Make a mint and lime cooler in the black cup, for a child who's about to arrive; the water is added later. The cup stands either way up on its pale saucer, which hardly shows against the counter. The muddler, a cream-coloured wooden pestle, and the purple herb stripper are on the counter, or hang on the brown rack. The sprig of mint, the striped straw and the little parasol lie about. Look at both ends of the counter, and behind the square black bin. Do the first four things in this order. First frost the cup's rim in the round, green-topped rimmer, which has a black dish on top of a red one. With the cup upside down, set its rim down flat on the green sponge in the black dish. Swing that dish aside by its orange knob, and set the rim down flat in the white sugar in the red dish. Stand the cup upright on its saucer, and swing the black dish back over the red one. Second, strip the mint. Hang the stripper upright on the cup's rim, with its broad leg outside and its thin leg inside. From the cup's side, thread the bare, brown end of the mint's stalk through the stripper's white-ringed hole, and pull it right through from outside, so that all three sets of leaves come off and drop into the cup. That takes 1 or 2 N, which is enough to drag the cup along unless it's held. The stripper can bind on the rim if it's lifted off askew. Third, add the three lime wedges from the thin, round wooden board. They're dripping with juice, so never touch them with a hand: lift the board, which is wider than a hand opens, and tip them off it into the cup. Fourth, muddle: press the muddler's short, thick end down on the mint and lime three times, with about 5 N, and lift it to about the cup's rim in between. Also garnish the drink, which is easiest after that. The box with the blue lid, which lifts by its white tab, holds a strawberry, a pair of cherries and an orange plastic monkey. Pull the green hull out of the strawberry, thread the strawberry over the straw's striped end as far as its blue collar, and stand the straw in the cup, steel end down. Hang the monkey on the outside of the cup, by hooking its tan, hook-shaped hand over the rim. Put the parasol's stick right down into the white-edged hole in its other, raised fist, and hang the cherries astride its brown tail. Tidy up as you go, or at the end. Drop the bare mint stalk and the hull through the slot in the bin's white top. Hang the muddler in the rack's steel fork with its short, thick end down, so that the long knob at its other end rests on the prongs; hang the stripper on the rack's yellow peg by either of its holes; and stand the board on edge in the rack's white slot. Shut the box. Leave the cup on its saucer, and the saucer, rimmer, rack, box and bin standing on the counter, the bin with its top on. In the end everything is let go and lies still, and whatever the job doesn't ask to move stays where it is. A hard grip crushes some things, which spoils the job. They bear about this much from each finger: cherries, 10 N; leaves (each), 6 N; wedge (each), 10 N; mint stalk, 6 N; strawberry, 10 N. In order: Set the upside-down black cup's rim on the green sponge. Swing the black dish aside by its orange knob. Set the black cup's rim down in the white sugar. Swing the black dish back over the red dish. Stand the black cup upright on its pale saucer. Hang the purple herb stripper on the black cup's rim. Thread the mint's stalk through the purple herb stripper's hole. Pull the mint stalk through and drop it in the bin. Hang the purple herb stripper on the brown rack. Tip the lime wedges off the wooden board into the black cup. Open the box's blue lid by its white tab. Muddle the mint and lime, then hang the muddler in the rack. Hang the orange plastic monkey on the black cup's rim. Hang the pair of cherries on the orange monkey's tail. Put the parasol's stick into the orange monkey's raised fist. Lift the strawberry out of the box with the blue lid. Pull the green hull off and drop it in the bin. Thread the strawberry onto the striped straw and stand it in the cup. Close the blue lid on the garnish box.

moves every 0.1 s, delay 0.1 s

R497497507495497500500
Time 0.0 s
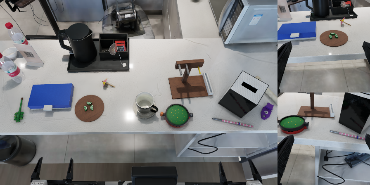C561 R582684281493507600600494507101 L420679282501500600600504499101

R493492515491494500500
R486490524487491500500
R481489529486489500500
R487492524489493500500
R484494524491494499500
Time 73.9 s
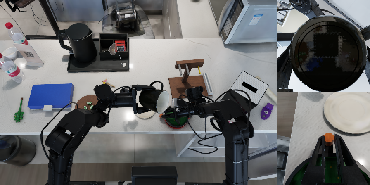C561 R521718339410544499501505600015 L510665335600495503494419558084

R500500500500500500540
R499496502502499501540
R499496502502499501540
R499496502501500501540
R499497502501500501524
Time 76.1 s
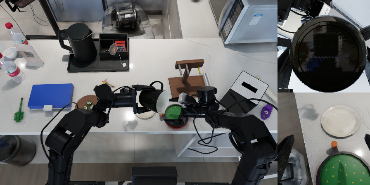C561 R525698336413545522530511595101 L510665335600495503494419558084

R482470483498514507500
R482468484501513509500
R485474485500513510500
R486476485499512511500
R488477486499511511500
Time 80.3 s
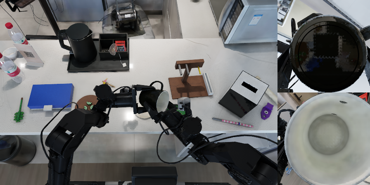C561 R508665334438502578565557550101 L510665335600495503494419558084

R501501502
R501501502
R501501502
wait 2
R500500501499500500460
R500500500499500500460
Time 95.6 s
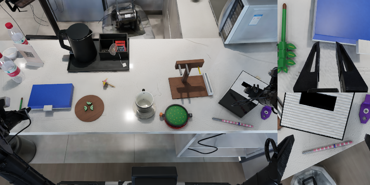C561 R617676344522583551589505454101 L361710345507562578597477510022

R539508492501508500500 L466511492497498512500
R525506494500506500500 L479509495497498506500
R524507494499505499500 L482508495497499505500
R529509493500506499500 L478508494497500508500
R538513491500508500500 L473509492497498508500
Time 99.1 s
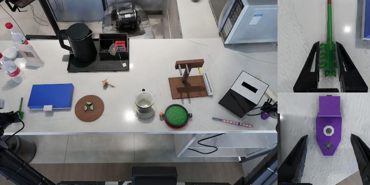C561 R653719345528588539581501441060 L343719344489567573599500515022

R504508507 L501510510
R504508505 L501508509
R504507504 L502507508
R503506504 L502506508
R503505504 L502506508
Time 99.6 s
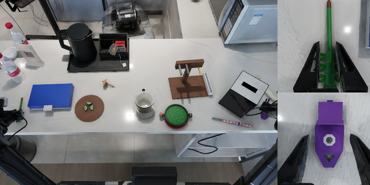C561 R655724347528587539581500441058 L343723349489567573599500515022

R503505504 L501506507
R503504504 L502505506
R502502503 L502503504
R501502501 L502501502
L502500502
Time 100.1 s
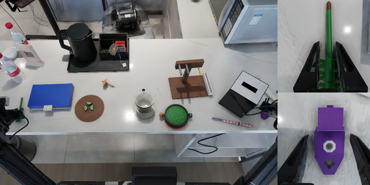C561 R656726349529587540581500441058 L343725351489567573599499515022

L502500502
L502500501
hold
hold
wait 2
R500501500500500501460 L500500500500500499486
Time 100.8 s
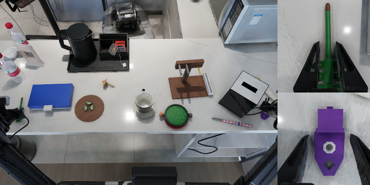C561 R657726349529587540581500441058 L343725351490567573599499515022

R499501499500500501460 L500500500500500499486
R499501499499500500460 L500500500500500500494
R500501499499500500460
R499501499500500501460
R499501499500500501460
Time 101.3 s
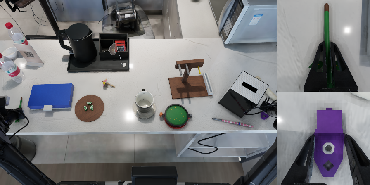C561 R657726349529587540581500441042 L343725351489567573599499515007

R500494499 L500494500
R500488499 L500488500
R501474499501501500490 L502475502500501501500
R503461500503502500490 L504463504501502502500
R506451500507506501490 L513465508502506502500
R507449497509510503490 L519473510502508502500
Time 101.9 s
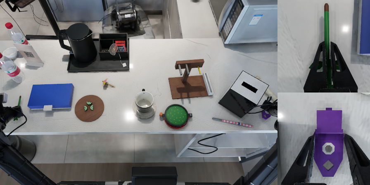C561 R655722348526589537580501440042 L344720351491569572599498514007

R505456495508509504490 L521482509501508501500
R499458495508509505490 L525487509500509501500
R494458494509511507490 L529488510500510502500
R495465495507507505490 L523489509500508501500
R491467498507506505490 L524490508500508501500
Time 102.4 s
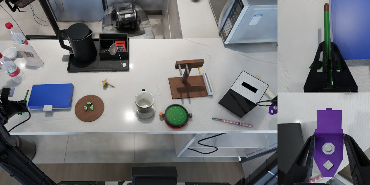C561 R653702345522587543566519428042 L356711356501568573600500499007

R483467499508508509490 L528490508500510501500
R485473499506506507490 L524491507500509501500
R484473502506504506490 L526491508500509501500
R478476503506504508490 L532490508500511501500
R475476502505504509490 L538489509500513501500
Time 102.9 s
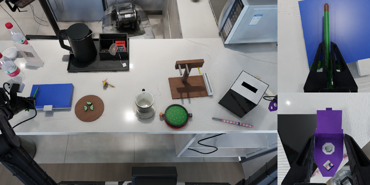C561 R646692343513587548552535422042 L368709359511570571599500485007

R474476503505504509490 L538489509501513501500
R473478504505503509490 L538490508501513501500
R471481505504502509490 L539491507500513501500
R481485504503501505490 L525492505500509501500
R480486504503501506490 L525492504501509501500
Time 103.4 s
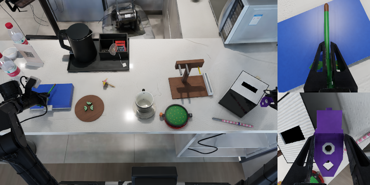C561 R633686344501586551539546420042 L385706362524570567594501466007

R473486505503502509490 L531493504501511500500
R467485506503501510490 L539493505500513500500
R478487504503500506490 L527494504500509501500
R478489503501500506490 L526494503501509501500
R471490504500501509490 L532494502501511501500
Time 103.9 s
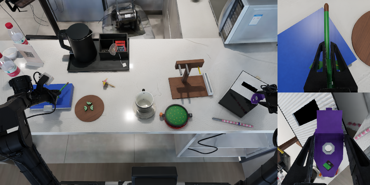C561 R621683346489585552528553420042 L400704364535571561586501450007

R464489506501500511490 L539493502501513500500
R476490505502499506490 L527494501501509500500
R476492504501499506490 L526495500501509501500
R469493504499500509490 L532496500500512501500
R462493504498499511490 L540495500500514500500
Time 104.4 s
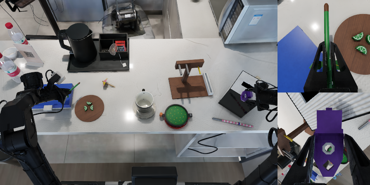C561 R607681347475583550517554418042 L414702365544571555577502436007

R475494503499499506490 L527496501501509500500
R476494503500499506490 L526499499500508500500
R469494503498499509490 L532498497500511500500
R462495503497498510490 L539496497501514500500
R474496503499498506490 L527497499501509500500
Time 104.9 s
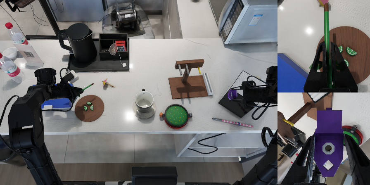C561 R593680348463581546509552415042 L427701364552571547565502424007

R475496502499498506490 L526498498501508500500
R469496502497499509490 L532498496500511500500
R461498502496498510490 L539497494500514500500
R474498502498498506490 L527497497501509500500
R474498501498497505490 L526498496501508500500
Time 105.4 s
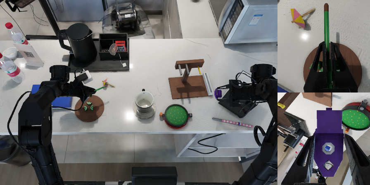C561 R576681348449577538502545411042 L445699363561571536549502413007

R469498502496498507490 L531497494501511500500
R460498502495497509490 L538496492501513500500
R474497502498498506490 L527498495501509500500
R475497501498498505490 L526498494501509500500
R469498501496498507490 L531498492502511500500
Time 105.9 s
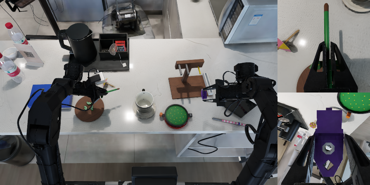C561 R562682348439574529499535406042 L458698360565571527535504406007

R460499500495497508490 L537496491502512500500
R474499501498498505490 L527498493501509500500
R474498501498497505490 L526497493501509500500
R469499501495498507490 L530497490502510500500
R461501500494497507490 L536496488503512500500
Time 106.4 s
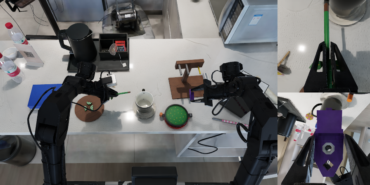C561 R548683347430569519497524403042 L472697356569570518519506402007

R473500500497497504490 L526497491501509500500
R474499501498497505490 L521497493501507499500
R468499502496498507490 L521498493502507500500
R461501502495497507490 L524497491502508500500
R473501501498497504490 L518497493501506500500
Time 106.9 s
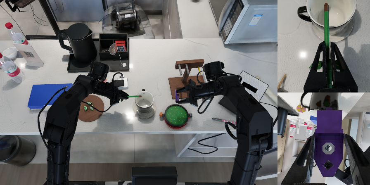C561 R534685347423563510498513401042 L483695353571570511507509401007

R474500504499498505490 L507499498
R471499505497499506490
R469500505498498506490
R474501504498498505490
R485498503500499503490
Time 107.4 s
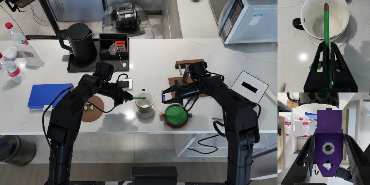C561 R519688347417556501500501400042 L488695351571570508502509400007

R488496505501499503490
R488496506501499504490
R487496507502499504490
R489497505
R491495505502500502490
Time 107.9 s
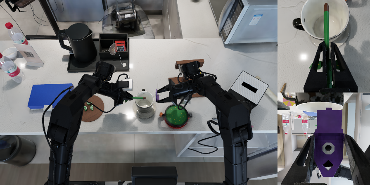C561 R513690349415553499500498400042 L488695351571570508501510400007

R491494504502500503490
R492495504502500503490
R492496504
R494496503
R496495502
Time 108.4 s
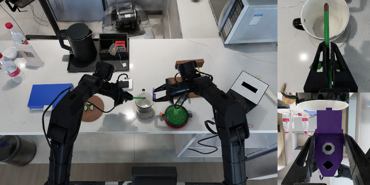C561 R510690350414551498500497400042 L488695351571570508501510400007

R498494502
R499493502
R499493502
R499494502
R499495501
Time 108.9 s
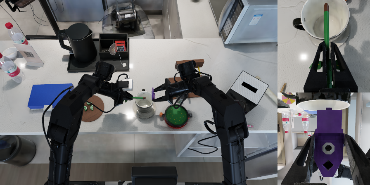C561 R509690351414550499500498400042 L488695351571570508501510400007

R499497501
R499498500
R500498500
hold
hold
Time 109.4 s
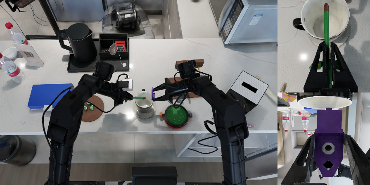C561 R509689351413550499500499400042 L488695351571570508501510400007

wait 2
R502506504
R503511508499500499490
R502515506499501500490
R503517503499501502490
R502513500
R502510500
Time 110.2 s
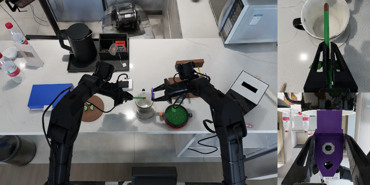C561 R509693352412548499501500400042 L488695351571570508501510400007

R502511500499501501490
R502513500
R503515500
R503517500497500499490
R502512501
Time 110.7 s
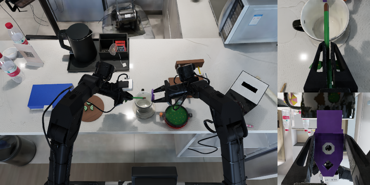C561 R509696352412547499501500400042 L488695351571570508501510400007

R502506501
R502503501
R502502501
R502502501
R502502501
R502502501
R502502501
R501502501
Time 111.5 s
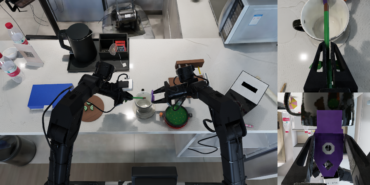C561 R509698352412547499501499400042 L488695351571570508501510400007

hold
hold
hold
hold
R500500500500500501515 L508498504
R500500500500500501515 L516496508500501500500
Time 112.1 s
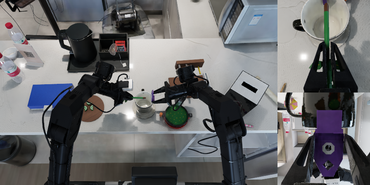C561 R509698353412547499500499400042 L488694351571570508501510400007

R500500500499500500512 L513498507
L508503502
R505495499500500500500 L502504499
R510491499501500500500 L501502499
R521486500
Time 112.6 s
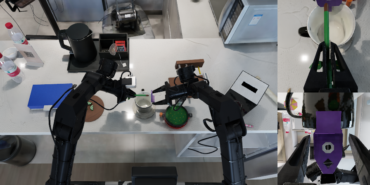C561 R511699352412547499501498400055 L491694354572569507500510401007

R528481501502501500500
R520486502
R508491502507502495500
R500495500512503490500
R496495498513504489500
